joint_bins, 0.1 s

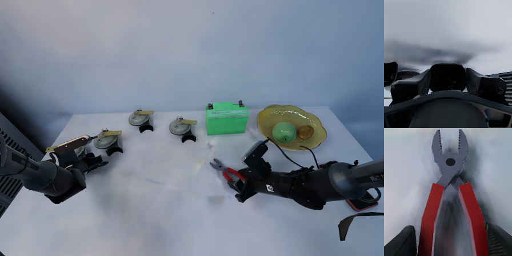R joints 25 100 -26 -27 -27 11, 290 -104 27, 50 47 -73, 69 -72 1, 46. L joints 9 110 -30 -25 -41 6, 374 419 26, 70 40 -60, -49 87 0, 53. Camera 12 24 548, 70 1 -72, -2 -100 -4

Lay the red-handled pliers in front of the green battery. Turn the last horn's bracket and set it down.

128 121 125 134 139 123 112 122 116 132 124 135 134 30
